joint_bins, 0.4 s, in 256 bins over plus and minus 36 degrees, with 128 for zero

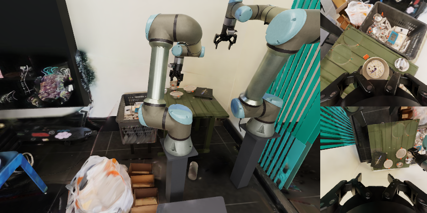R joints 80 -106 97 -99 -94 10, 460 -231 420, 30 -11 -95, 34 94 0, 88. L joints 57 -70 93 -106 -85 38, 564 90 138, -5 16 -99, 95 32 0, 83. Camera -581 531 603, 84 -23 -49, -26 -96 0

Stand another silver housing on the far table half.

128 128 128 128 128 128 255 101 115 118 156 125 100 123
